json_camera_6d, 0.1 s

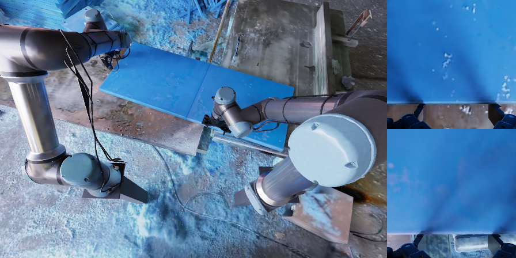R 115 8 991, -2 44 90, 93 33 -14, 88. L -482 -404 1179, -2 43 90, -35 84 -41, 87. Camera 908, 2 -44 -90
{"right": {"position": [0.115, 0.008, 0.991], "rotation": [0.355, -0.837, 0.417, 0.935, 0.326, -0.141], "gripper": 0.088}, "left": {"position": [-0.482, -0.404, 1.179], "rotation": [0.936, 0.326, -0.130, -0.350, 0.841, -0.413], "gripper": 0.087}}

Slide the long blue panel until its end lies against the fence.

{"right": {"position": [0.137, 0.011, 0.988], "rotation": [0.349, -0.840, 0.416, 0.937, 0.320, -0.140], "gripper": 0.088}, "left": {"position": [-0.463, -0.393, 1.175], "rotation": [0.941, 0.310, -0.132, -0.337, 0.846, -0.414], "gripper": 0.088}}
